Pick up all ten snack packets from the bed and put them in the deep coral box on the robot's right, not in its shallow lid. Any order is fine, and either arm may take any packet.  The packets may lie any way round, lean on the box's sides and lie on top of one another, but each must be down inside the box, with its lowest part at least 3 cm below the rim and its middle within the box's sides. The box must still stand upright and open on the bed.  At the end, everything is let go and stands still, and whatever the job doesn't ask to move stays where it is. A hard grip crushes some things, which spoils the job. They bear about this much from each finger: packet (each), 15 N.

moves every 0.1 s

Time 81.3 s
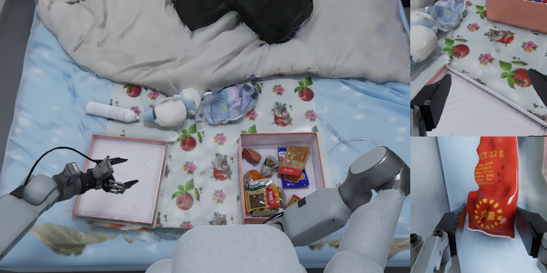C568 R530843278477597503509499600050e610710304 L443785329567563538551497414077e373685233

R500500498499500500492
R500500498499500500492
R500500500500500500492
R500500500500500500492
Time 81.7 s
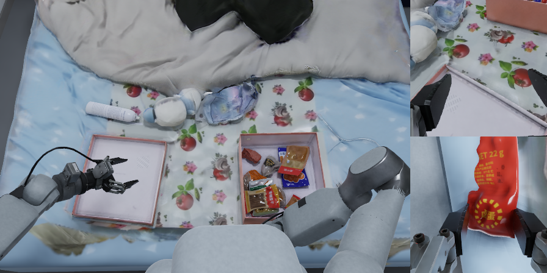C568 R530843278477597503509499600044e610709304 L443785329567563538551497414077e373685233

R500500500500500500495
R500482500500500500495
R500465500500500500506
R498445502
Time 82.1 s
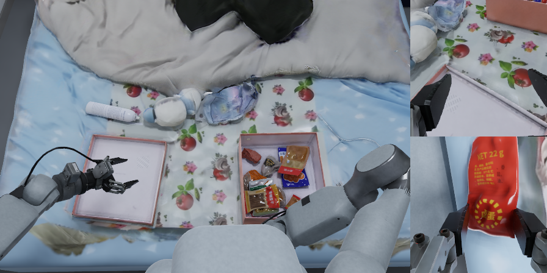C568 R531834277478597502509500600044e613703304 L443785329567563538551497414077e373685233

R497436502
R502432507501499500500e515442498
R507433511501497500500e514434494
R524445523501494497500
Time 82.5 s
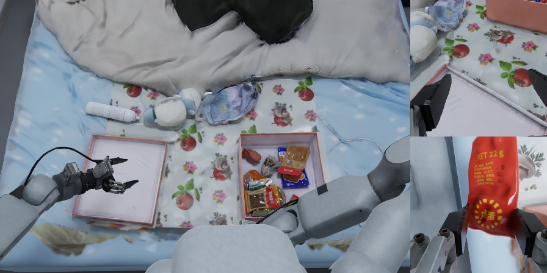C568 R534810280479598501506500600044e620682301 L443785329567563538551497414077e373685233

R536457531500494495500
R546475543501493493500
R551488546502492492500e496442485
R555497550502493492500e487449492
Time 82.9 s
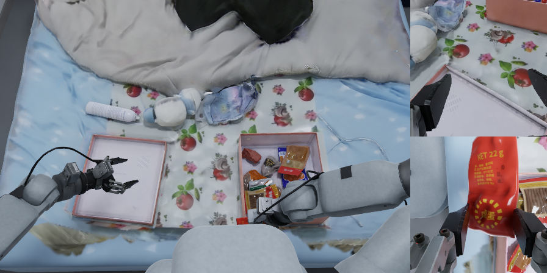C568 R551801293487599498494501600044e623660294 L443785329567563538551497414077e373685233

R557498549502492491500
R557499549502492491500
R555499547502492492500
R556500547502493492500
